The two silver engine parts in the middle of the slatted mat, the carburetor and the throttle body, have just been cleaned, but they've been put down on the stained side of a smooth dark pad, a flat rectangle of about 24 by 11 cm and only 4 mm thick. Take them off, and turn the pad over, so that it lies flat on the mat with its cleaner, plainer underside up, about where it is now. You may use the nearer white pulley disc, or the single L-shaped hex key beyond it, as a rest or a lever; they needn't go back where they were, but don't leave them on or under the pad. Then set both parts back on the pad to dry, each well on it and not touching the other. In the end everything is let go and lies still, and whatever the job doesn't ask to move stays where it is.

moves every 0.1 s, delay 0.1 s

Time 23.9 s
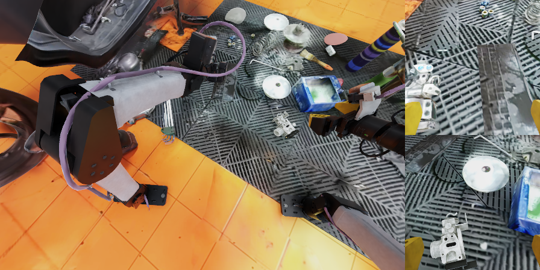C572 R600601303476566572595501531093 L509612358525562574596495472093

R543489476479523501500 L525562493494494503500
R537493479481521501500 L513553500500494502500
R534492480483519501500 L507542507504494500500
R527488482488516499500 L503529508505495499500
R522485485492513499500 L500524506504496500500
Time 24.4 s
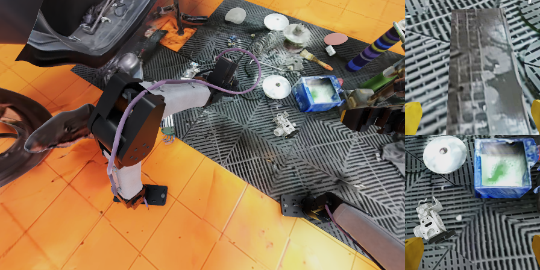C572 R615594298492577563600504507093 L517629356522566572597496475093

R515488487494510499500 L499520502502497501500
R511490489496508499500 L498518499
R507495492497505499500 L497517498
R504498494498504500500 L496517497
R503499496499503500500 L495518497
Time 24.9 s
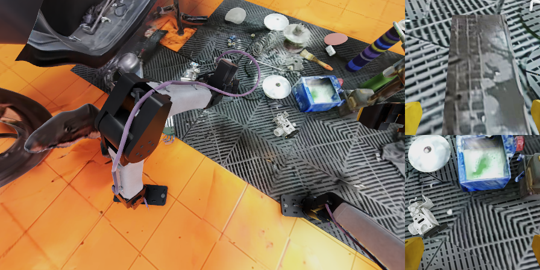C572 R619590295499581559600503498093 L518630357522563574597495476093

R503498498 L495518497
R503498498 L495518497
R503498498 L495518497499499503500
R503497498 L495518496499499503500
R503498498 L496517496499499503500
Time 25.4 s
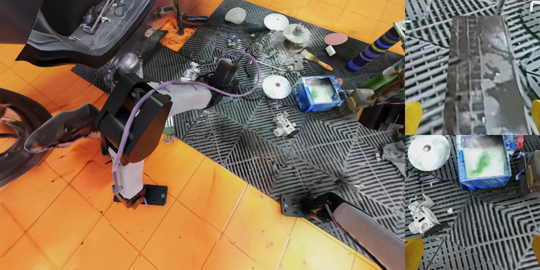C572 R619590295499581559600503498093 L518631357521563575597495476093

R503497498 L496514497
R504497499 L497513497
R504497499 L497513497
R504497499 L497514497
R503497499 L497514497
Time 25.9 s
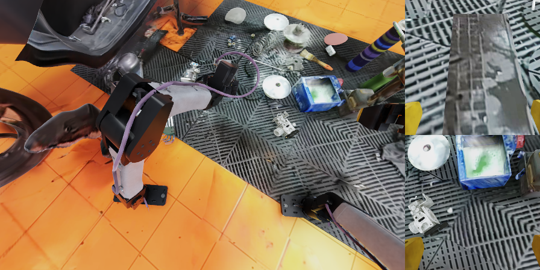C572 R620590295499581559600503497093 L517631358521563575597495477093

R503497499 L497514496
R503498499 L497513497
R502498499 L497513497
R502498499 L497513497
R502498499 L497513497
R502498499 L497513497
R502498499 L497512496
R502498499 L498508497
R501498499 L499502499
R501498500
hold
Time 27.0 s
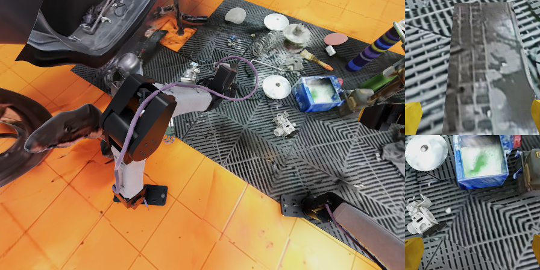C572 R620590294500581559600503496093 L517635356519564574597497477093

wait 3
L503505505503500499500
L506511510505500499500
L505518508505500499500
L503522505503501500500
L502516503
L503511503
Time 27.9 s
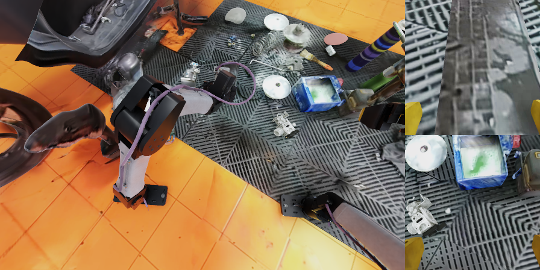C572 R620589294500581559600503496093 L517641358519562576597497478093

L496523494496501503500
L490538484490501508500
L486552473484503511500
L483567462478505515500
L489565461479506513488
